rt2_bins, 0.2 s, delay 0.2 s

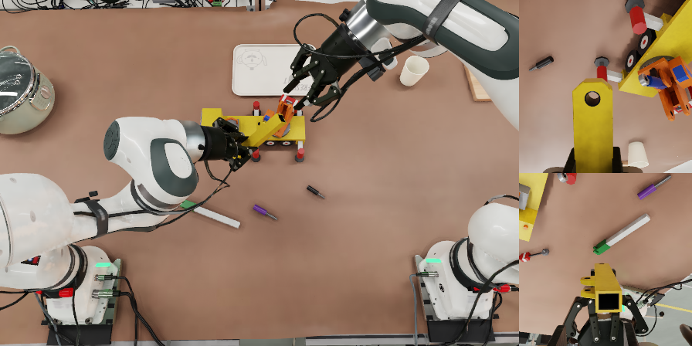R 328 -61 389, -30 64 -70, -90 -43 0, 46. L 276 40 262, 30 -64 -71, 92 38 5, 27. Camera -86 10 1033, 35 1 -94, -1 -100 -1

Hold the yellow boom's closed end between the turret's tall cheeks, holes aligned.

0 128 129 128 129 128 128 124 128 128 128 129 128 128 255
